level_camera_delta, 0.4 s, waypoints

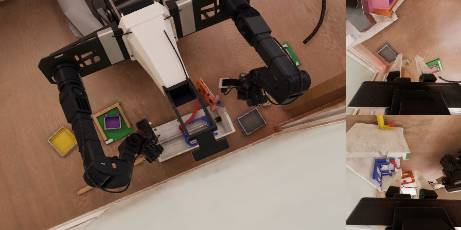R -83 1275 133, 24 91 33, -47 -19 86, 31. L 298 1315 305, -4 100 2, 13 -2 99, 30. Camera 1494, 0 99 15, 100 0 0

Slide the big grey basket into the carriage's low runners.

R460511469497505509501 L534516484500482500499
